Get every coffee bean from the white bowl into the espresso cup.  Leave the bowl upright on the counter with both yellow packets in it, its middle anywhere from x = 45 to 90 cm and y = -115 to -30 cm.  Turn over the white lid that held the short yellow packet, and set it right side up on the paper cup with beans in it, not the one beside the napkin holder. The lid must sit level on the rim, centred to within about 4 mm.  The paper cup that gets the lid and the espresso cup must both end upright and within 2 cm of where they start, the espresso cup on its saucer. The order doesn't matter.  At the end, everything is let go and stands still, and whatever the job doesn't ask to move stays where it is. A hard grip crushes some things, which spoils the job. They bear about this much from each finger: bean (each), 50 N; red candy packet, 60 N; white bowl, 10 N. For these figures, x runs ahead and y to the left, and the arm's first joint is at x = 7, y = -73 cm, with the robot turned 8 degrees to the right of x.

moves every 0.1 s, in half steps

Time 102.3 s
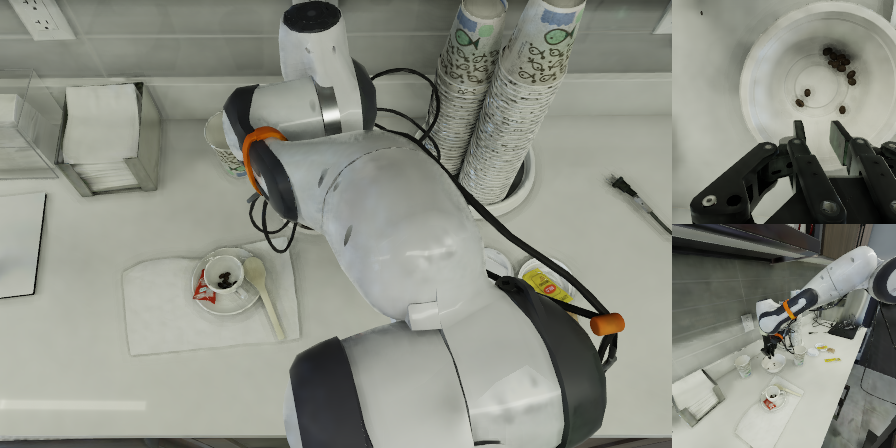C563 R491707377502600498402501482029e517600268

R510518482504446501500
R508530481506446502500
R508538481506446502500
R505544485507462501500
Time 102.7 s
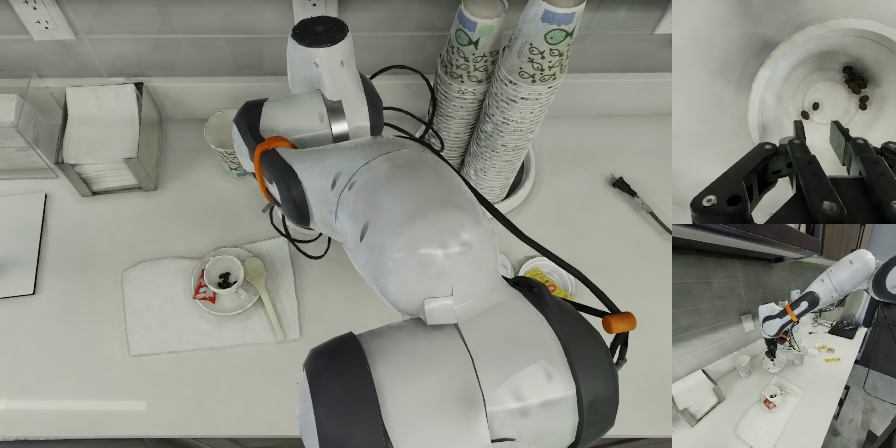C563 R493712374501600498409500458029e519601268

R502544491507476501500
R497540497507486501500
R494534500507492501500
R495528503507494501500
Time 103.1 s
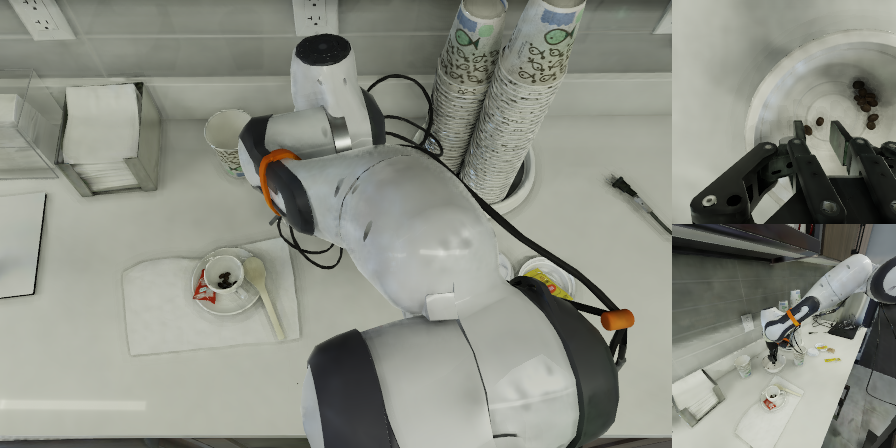C563 R493718373501600498412500453029e519602269

R496522505507494501500
R495520506507496501500
R495520506507496501500
R496520507507496501500
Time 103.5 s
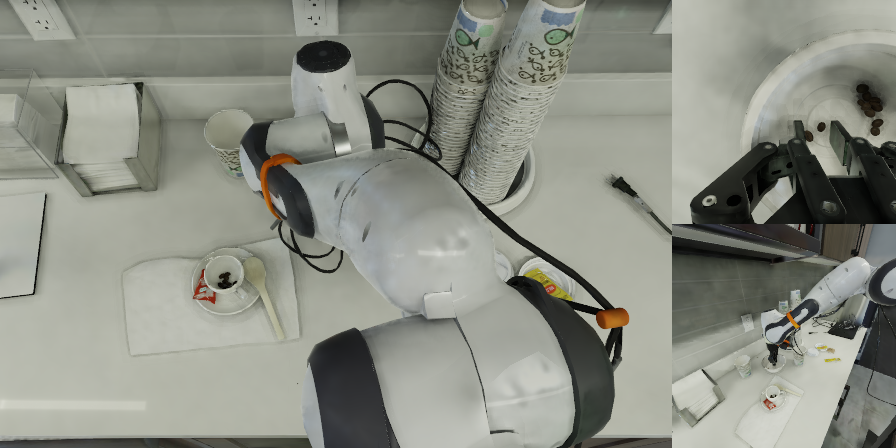C563 R493720373501600498412500453029e519603269

R496522507507496501500
R496516507507496501500
R495512509507496501500
R497506510507496501500
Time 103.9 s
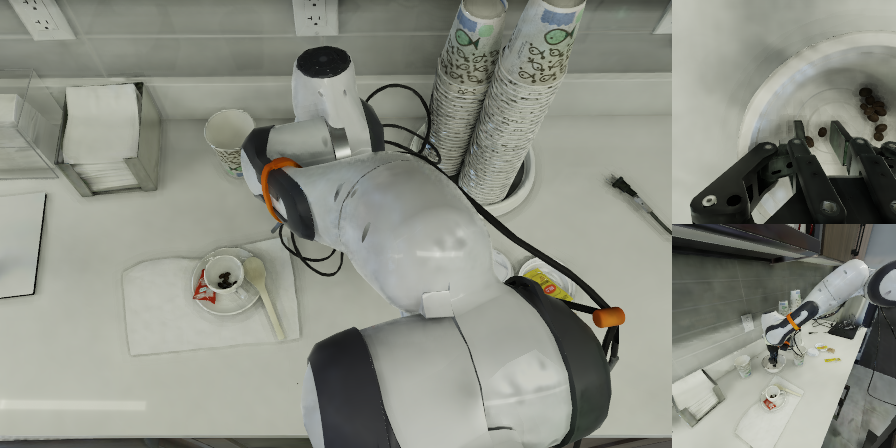C563 R493722372501600497412500453029e519604269

R497504510507496501500
R497504510508496499500
R497504510508496499500
R496504507506498500500
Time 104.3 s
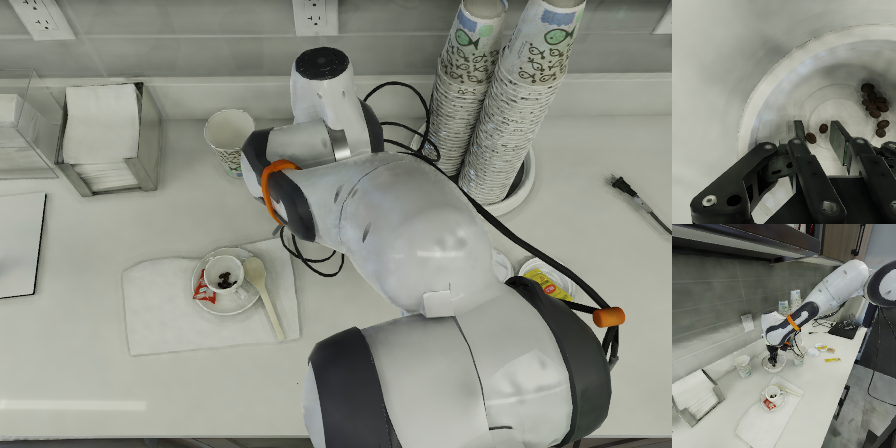C563 R493722374502600500413501451029e519604269

R497504500
hold
hold
R500502497
